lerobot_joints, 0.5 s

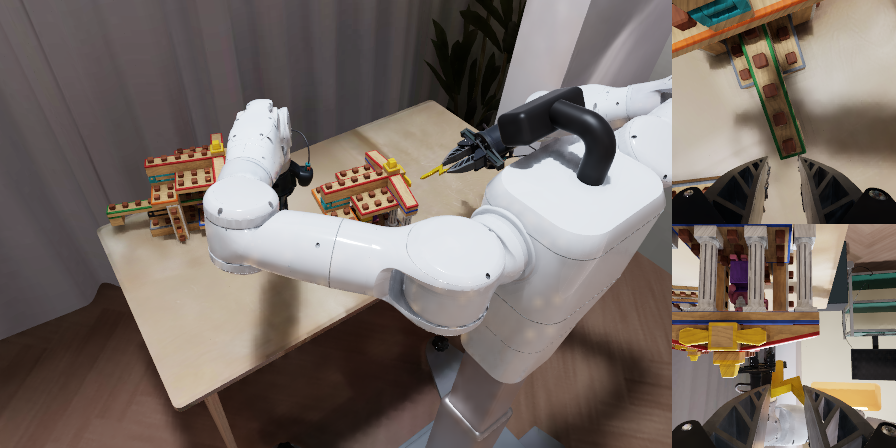R joints 30 -4 -61 -102 -110 21 -54, 347 -179 238, 22 93 -29, -97 23 0, 21. L joints -1 -50 11 -78 -7 5 -76, 496 180 166, 2 -8 -100, -86 51 -6, 21. Camera -238 542 957, 57 -40 -71, -58 -82 0
{"right_j1.pos": 30.1, "right_j2.pos": -4.3, "right_j3.pos": -60.6, "right_j4.pos": -101.8, "right_j5.pos": -110.4, "right_j6.pos": 21.5, "right_j7.pos": -53.9, "right_grip.pos": 24, "left_j1.pos": -1.2, "left_j2.pos": -49.6, "left_j3.pos": 11.0, "left_j4.pos": -77.9, "left_j5.pos": -7.3, "left_j6.pos": 5.2, "left_j7.pos": -76.2, "left_grip.pos": 24}

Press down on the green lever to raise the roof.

{"right_j1.pos": 30.1, "right_j2.pos": -4.3, "right_j3.pos": -60.6, "right_j4.pos": -101.8, "right_j5.pos": -110.4, "right_j6.pos": 21.5, "right_j7.pos": -53.9, "right_grip.pos": 0, "left_j1.pos": -0.9, "left_j2.pos": -52.4, "left_j3.pos": 16.2, "left_j4.pos": -75.1, "left_j5.pos": -7.7, "left_j6.pos": 5.7, "left_j7.pos": -73.9, "left_grip.pos": 24}
